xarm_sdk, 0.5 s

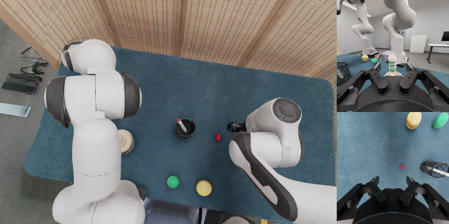R 385 -141 175, 0 0 -100, -11 99 0, 85. L 283 378 144, -85 -52 -9, -52 85 -1, 78. Camera 159 97 1021, 25 8 -96, 30 -96 0
right.set_servo_cartesian([385.4, -140.6, 174.9, -180.0, 0.0, -173.6])
right.set_gripper_position(848)
left.set_servo_cartesian([283.2, 378.4, 144.1, -176.6, -85.0, -152.0])
left.set_gripper_position(780)

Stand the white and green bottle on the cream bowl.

right.set_servo_cartesian([385.5, -140.3, 174.9, -179.9, 0.0, -173.5])
right.set_gripper_position(850)
left.set_servo_cartesian([298.1, 387.3, 161.8, -178.9, -84.9, -150.1])
left.set_gripper_position(846)
